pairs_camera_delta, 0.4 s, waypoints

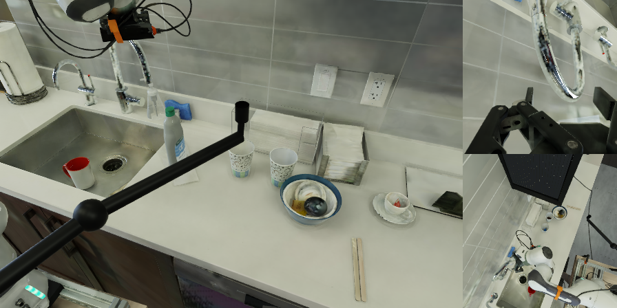R -331 -393 961, -18 8 98, -97 16 -19, 73. Camera 722, -1 -76 -65

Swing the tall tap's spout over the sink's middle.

position x=-3 y=+4 z=+47 rotation rx=-3.3 ry=-5.8 rz=-7.2 grip=+1
